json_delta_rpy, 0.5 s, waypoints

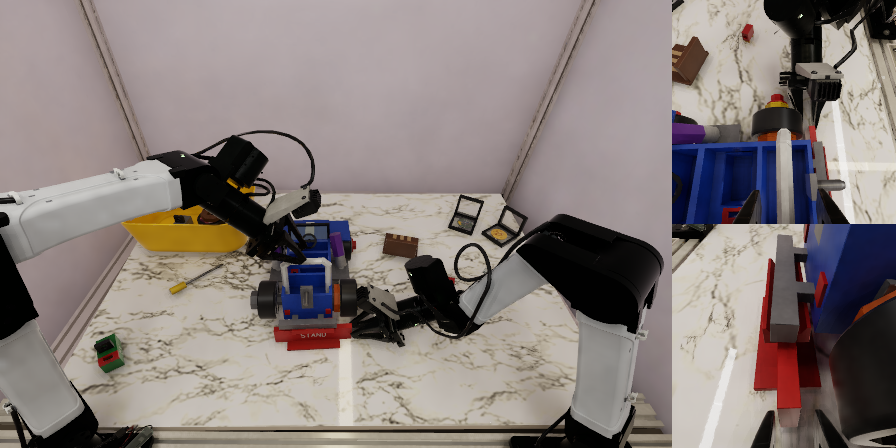R 228 -49 27, -6 91 -41, 100 6 -1, 21. L 277 64 207, -2 -73 -69, -100 -3 6, 34. Camera -161 -1 647, 76 0 -65, 0 -100 1

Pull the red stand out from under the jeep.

{"right": {"position": {"x": -2.0, "y": 14.0, "z": -2.0}, "rotation": {"roll": 0.5, "pitch": -0.4, "yaw": 0.2}, "grip": 0.22}, "left": {"position": {"x": 0.0, "y": -10.0, "z": -26.0}, "rotation": {"roll": 1.3, "pitch": 1.7, "yaw": 0.4}}}
